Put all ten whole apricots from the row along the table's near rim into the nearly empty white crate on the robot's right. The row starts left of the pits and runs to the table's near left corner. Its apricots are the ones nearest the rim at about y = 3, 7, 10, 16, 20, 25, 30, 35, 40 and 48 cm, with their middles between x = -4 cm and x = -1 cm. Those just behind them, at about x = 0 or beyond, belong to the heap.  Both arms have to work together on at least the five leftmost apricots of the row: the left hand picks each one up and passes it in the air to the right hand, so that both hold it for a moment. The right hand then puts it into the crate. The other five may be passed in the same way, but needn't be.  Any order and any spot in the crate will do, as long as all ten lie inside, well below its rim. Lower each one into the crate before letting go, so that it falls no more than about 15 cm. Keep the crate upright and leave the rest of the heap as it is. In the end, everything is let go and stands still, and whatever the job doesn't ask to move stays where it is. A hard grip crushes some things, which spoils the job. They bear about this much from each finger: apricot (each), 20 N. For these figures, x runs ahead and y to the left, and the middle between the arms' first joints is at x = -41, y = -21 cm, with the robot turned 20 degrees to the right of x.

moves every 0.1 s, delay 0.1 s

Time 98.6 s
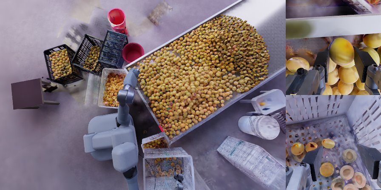C583 R597838095527582550596480481054e492769036 L477839341498599511451489586033e468699273

R502428506509493495500 L531469466498504490500
R496437524510492495500 L538484450497505490500
R492445540511492495500 L540492447498505490500
R483465555510491496500 L540495444497505490500
R480478564509491495500 L539495445497505491500e474492480
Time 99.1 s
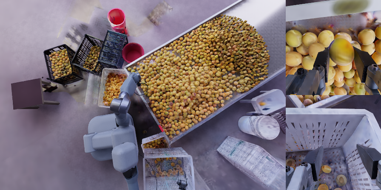C583 R595806107525569568596476490053e492769037 L494827322516598507456500590033e460690257

R476491568509491496500 L539494446497505491500e470494483
R474498568509491497500 L541493445497505490500
R473505567507492497500 L540493446498505491500
R473508568507492497500 L539494446498505491500e474500493
R471511569508491498500 L538494446494507492500e471505509
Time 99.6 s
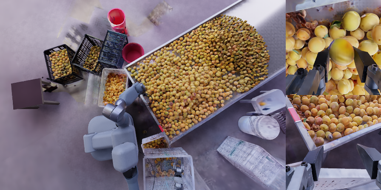C583 R585802142519555581595469498053e494768037 L515824294532595501464511593033e451687249

R471513567508492498500 L540493443490509492500
R471513566508492498500 L540493447489510492500
R471513567508491498500 L539494447489510493500e498509525
R471513567508492497500 L539494448489509493500e501511529
R471513566508492497500 L540493448490509492500
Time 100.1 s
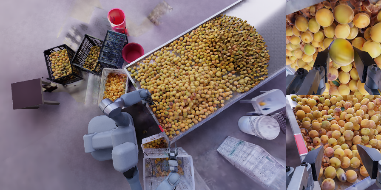C583 R573807177510540591593463506053e507766042 L534821266543588479481532593033e445691257

R470513565508491498500 L540493449490509492500
R472512565508492498500 L539494448490509493500
R475511559508493498500 L536494453491508494500e520516532
R477510553507493499500 L533495457491508494500e520518531
R486509536504496499500 L524495471493506495500
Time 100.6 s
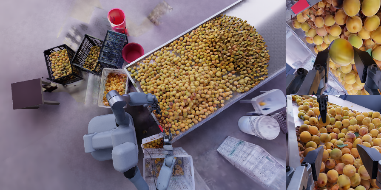C583 R560812210499526597589456513053e529767054 L553818239548576457500549587033e453696270

R493505522503498499500 L515497483496503498500
R498501509 L508498493
R500500503 L504499498
R502499500 L502499501
R502499500 L502499501
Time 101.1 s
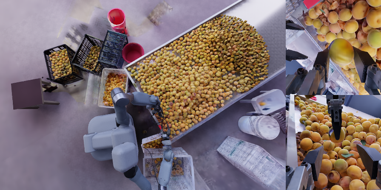C583 R557814219496523597588455514053e536769061 L558817232548572451505554584033e458699275

L502499502
L502499502
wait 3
R499502508
R497503515
R495506524
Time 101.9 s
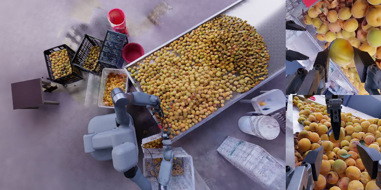C583 R558814221497522597588455513053e538769063 L559817233549572451505554584033e458699275

R496507529
R496507529
R497507526
R499505519499500500495e513496520
R499504514499500500495e510494516
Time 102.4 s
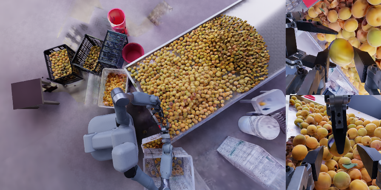C583 R556817234496522597588455514052e546771073 L559817233549572451505554584033e458699275

R500502508500500500492
R500502505500500500492
R501502502500500500492
R499502501500500500492
R500501500499500500492
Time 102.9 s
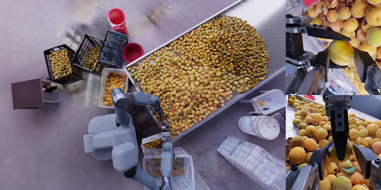C583 R556818238496522597588455514041e549770077 L559817233549572451505554584033e458700275

R500501500499500500492
R500501500500500500492
R500501500500500500495
R500501500500500500495
R500501500500500500506
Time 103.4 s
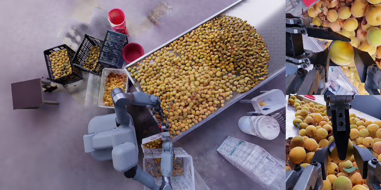C583 R556818238496522597588455514037e549770078 L559817233549572451505554584033e458700275

hold
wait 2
L499500499500500500526
L499500499500500500526
L500500500500500499518
L502499501501500499505
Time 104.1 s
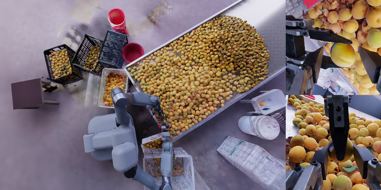C583 R556818237496522597588455514037e549770078 L558817232549572451505554584055e458699275

hold
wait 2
L495492506501499501500
L490485512502498502500
R501497490499501501500 L479482528505494503500
R502495481498503501500 L468483542507492505500
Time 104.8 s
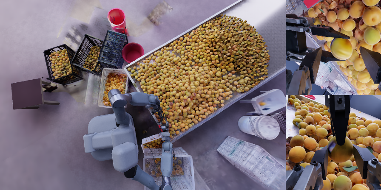C583 R556818237497523597588455513037e547769076 L555813237548575454502552586058e452697272

R505491462496505501500 L463495550507492505500
R504488448495506502500 L463506553507492505500
R509487442494508502500 L461512552507491506500
R510488443494508503500 L462511552507491505500
R512488443494508503500 L461511552506491505500
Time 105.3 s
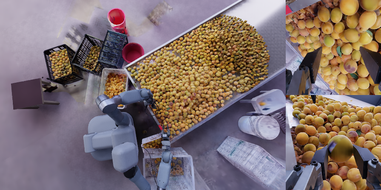C583 R560814213507531595591460507037e531765057 L536814263546584472485538591058e436694262

R514488442494508502500 L461511553506491505500
R515487442495508502500 L462511555507491505500
R516488442495508502500 L462511555507491506500e502495490
R517488443495508502500 L462510554506492506500e508495493
R517487443495508502500 L460511555506492507500
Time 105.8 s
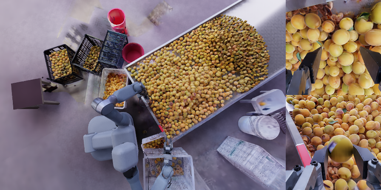C583 R567810182518542589594465497037e504766041 L517819290540591489469525592058e432694258

R519487441494509501500 L460512555504492508500
R520487441494509501500 L460512554502494510500
R519487441495509502500 L460512555502494510500e528501517
R520488440495509502500 L461511557502493510500e534501517
R520492440495509502500 L458513557502493511500
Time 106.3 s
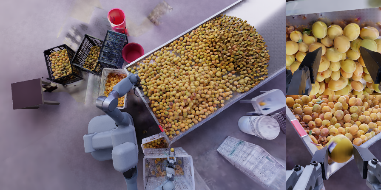C583 R575805152528553580594469487037e485772035 L497825317526597498456514589058e439694263

R520495439494510502500 L458512556502494511500
R519500439494510502500 L459511556502494511500e531512526
R518502440495509502500 L460511557502494511500e535515527
R517508440495509502500 L461510552502495510500
R517512440495510502500 L464509547502495509500
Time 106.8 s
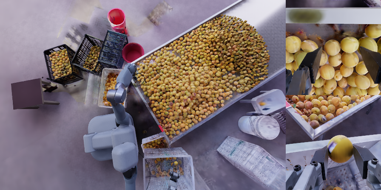C583 R583806120538563568592470476037e475776035 L477832344507600502446502584058e454700275

R514516446495509503500 L475506534502496506500e524514517
R513516452496507503500 L485503522501498504500e526509510
R508512467497505502500 L490501510501499503500
R505508478498504501500 L495501504
R501503491 L497501500e511501500
